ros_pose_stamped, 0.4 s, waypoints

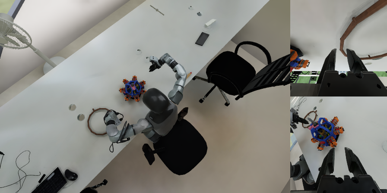R 324 -222 152, 31 69 -65, 66 -65 -38, 24. L 276 247 55, 37 -3 -93, 10 100 1, 25. Camera -76 196 1235, 23 -20 -95, -68 -74 -1
right_pose: {position: {x: 0.3244, y: -0.2222, z: 0.1523}, orientation: {x: -0.864, y: -0.281, z: -0.279, w: 0.311}}
right_gripper: {position: 0.0241}
left_pose: {position: {x: 0.2764, y: 0.2474, z: 0.0551}, orientation: {x: 0.048, y: 0.981, z: -0.006, w: 0.190}}
left_gripper: {position: 0.0255}

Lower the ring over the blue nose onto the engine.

left_pose: {position: {x: 0.2905, y: 0.2501, z: 0.0238}, orientation: {x: 0.045, y: 0.980, z: -0.002, w: 0.192}}
left_gripper: {position: 0.0262}
